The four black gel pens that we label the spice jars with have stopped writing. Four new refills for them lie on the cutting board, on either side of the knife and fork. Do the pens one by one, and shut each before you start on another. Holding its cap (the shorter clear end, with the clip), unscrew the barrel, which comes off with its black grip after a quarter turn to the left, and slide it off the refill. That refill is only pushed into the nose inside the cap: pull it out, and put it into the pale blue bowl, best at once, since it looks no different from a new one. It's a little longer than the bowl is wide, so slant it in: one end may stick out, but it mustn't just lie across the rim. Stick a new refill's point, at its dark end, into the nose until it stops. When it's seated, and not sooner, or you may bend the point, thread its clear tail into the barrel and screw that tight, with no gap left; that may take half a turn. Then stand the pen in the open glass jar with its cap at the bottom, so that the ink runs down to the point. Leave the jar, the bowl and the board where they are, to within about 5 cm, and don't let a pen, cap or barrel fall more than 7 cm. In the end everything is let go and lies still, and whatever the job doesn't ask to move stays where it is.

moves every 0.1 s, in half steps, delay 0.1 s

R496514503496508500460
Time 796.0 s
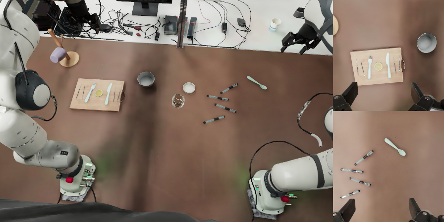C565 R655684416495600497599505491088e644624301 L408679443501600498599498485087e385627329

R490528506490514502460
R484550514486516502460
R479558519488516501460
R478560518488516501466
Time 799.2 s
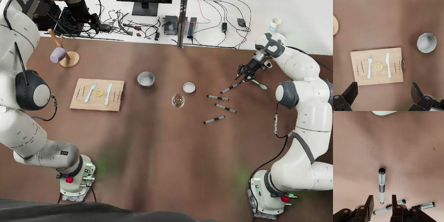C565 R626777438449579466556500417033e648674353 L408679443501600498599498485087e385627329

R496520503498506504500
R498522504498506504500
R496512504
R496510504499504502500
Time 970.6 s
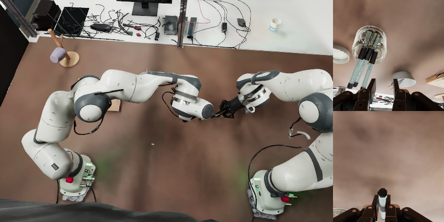C565 R583779376438577484525500403014e634632318 L518756395465574557413498450032e433658340

R445478499500512500490 L498492477480468486500
R445478497500512500490 L498494477480468486500
R445480499500510500490 L498492477483470485500
R445480499500510500490 L500492478484470483500
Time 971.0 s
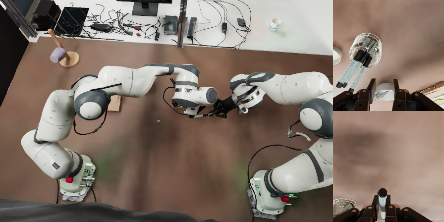C565 R571775376437576488518500402014e631631314 L517754390462585538427498432032e432658343

R444478501500512500490 L499492475484468483500
R445478499501512498490 L498490477485468481500
R445478499503510499490 L497490479486470479500
R443478498500510500490 L498492477488470479500
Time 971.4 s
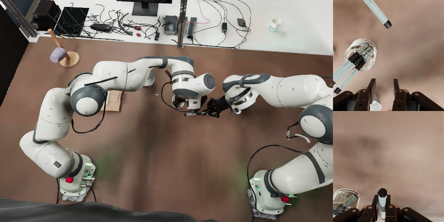C565 R561771376436577493511500401014e629629311 L518752386466592522443498418032e429658345

R444478501500510500490 L496492478490468479500
R445478502500510500490 L498492477491470478500
R446478500500512500490 L497492474491470478500
R469488500500508500490 L495496484496482487500
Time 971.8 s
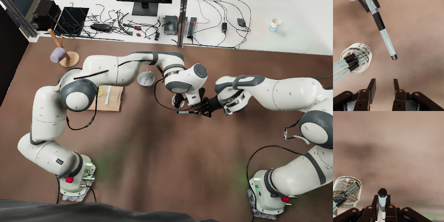C565 R548765375436577498503500400014e625629309 L518750381480598507466500406032e421652347

R474488503502506501490 L495504488496486489500
R473486505499506502490 L503508486497484487500
R468482502 L499508488496482485500e478476491
R476488499501504498490 L494502495498488490500e483480489
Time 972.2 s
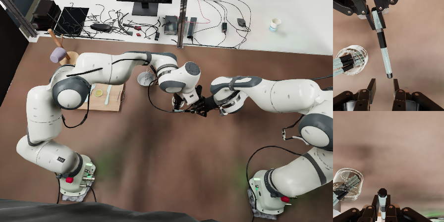C565 R542762376435576501499500400014e624629307 L518751378488599502478500402032e416648347

R486492502 L499504493499490493500
R486492502500504500490 L501508494499490493500
R486490502 L500510500499490493500
R487492500500504500490 L497506501499492493500
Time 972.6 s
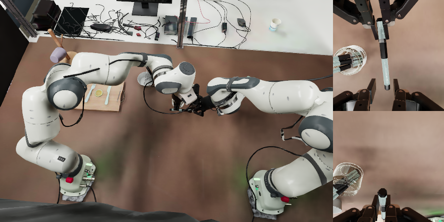C565 R538760376436577502497500400014e623628306 L518752377494600501486500401032e413645345

R487492500 L499502497499492493500
R486492502500504500490 L500504496499492493500
R490494502 L496506498498494495500
R495496502
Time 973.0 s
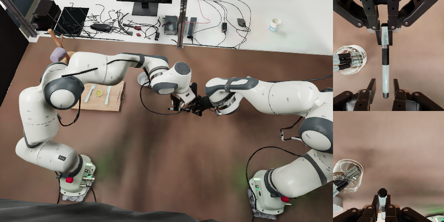C565 R536759376436577503494500400014e623628306 L518753377499600500492500400032e411644345

hold
hold
hold
hold
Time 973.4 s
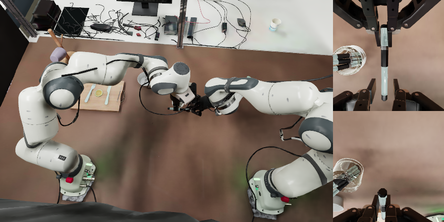C565 R535759376436577504494500400014e623628306 L518753377499600500493500400032e411644345

hold
hold
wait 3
L500510500
L501520503500502500500
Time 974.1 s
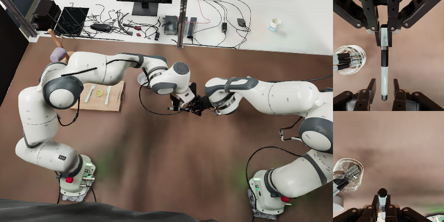C565 R535759376436577504494500400014e623628306 L518753377499600499493499400032e411644346

L503526504
L503528504503502499500
L503524504
L502524501
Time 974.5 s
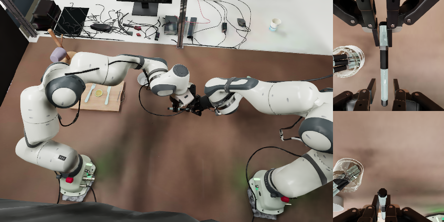C565 R535759376436577504494500400014e623628306 L517758377499600500492500400032e411645347

L503516504500500500468
L503508504500500500468
L503500504501500498471
L504498502501500498481
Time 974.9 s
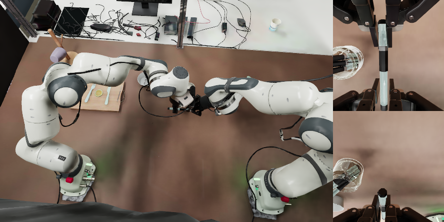C565 R535759376436577504494500400014e623628306 L517760377499600500492500400016e412646348

L502500501500500500488
L502500501500500500488
R500500500500500500519 L502500501500500500488
R500500500500500500519
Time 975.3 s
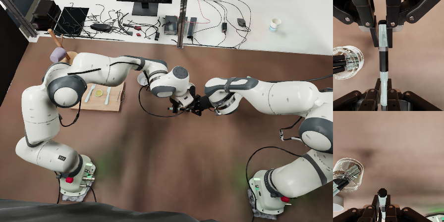C565 R535759376436577504494500400014e623628306 L517760377500600500492500400012e411646348

R497494501501500512518 L502500501500500487490
R495486502502500523510 L502502501498500472490
R496482503503500530500 L492502498496498467490
R499484502502500528500 L487502498495498469490
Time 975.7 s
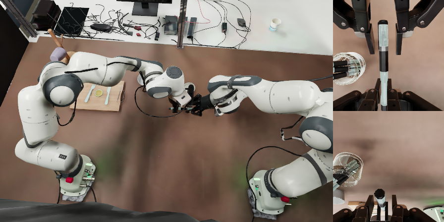C565 R534757376428569504494500400033e623628306 L519760378512599500492501400012e408644348

R496490498501500516500 L498498495498500481490
R497490501502500514500 L499498493497500483490
R496486500502500519500 L500496496497500479490
R499490502502500519500 L496500498499500479490
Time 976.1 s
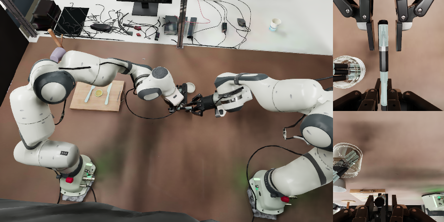C565 R533754376421561505494500400033e625628307 L519760377526597498493500400012e402642349

R504492502502500519500 L489504499499498479490
R495488502501500521500 L501496494498498477490
R497492501501500516500 L499498493497500479490
R504500502501500507500 L492504498497500492490
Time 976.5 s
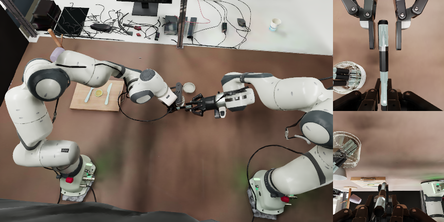C565 R532751376412548506493500400033e626628308 L519759377542591498494501400012e396642350

hold
L504494496
hold
L497502501
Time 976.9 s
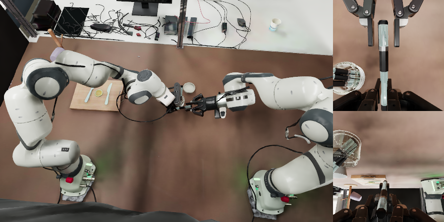C565 R532751376411545506493500400033e627629309 L519760377545589497493500400012e395642351

hold
hold
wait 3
R502498501500500500493
R502498501500500500493
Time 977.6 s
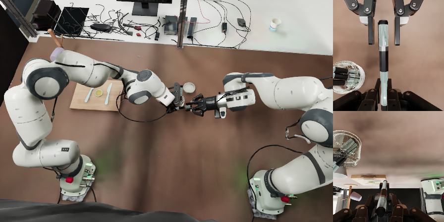C565 R533751376411545506493500400032e627629309 L519760377545589497494500400012e394642351

R503498499500500500470
R501500498500500500475
R500498500500500500478
R500498500500498500485
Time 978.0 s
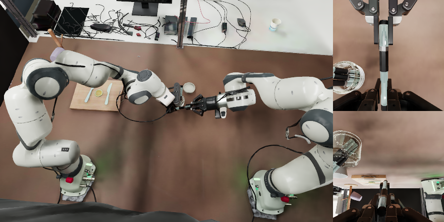C565 R533751376411545506493500400015e627629309 L519760377545589497494500400012e394642351

R500498500500498500486
R500500500500500500486
R498500499528486498490
R498500499557470497490 L497502501
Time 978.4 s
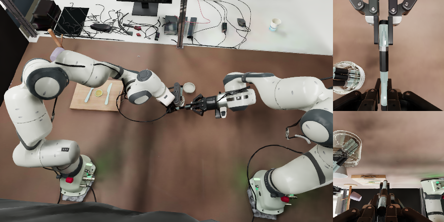C565 R533751377411545506496505400015e627629309 L519760377545589497494500400012e394642351

R498500499579460495490
R498500499589454495490
R498500499592452495490 L497502501
R499500497595452494490
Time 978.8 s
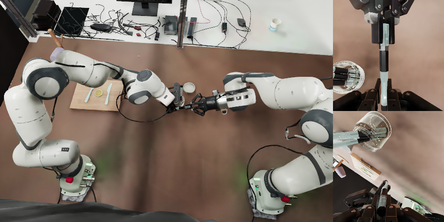C565 R533751377411545506521552417015e627629309 L518760377545589497494500400012e394642351

R499500497595452494490 L497502501
R499502497595452494490
R499502497586456494490 L497502501
R499502497579460495490 L495502502
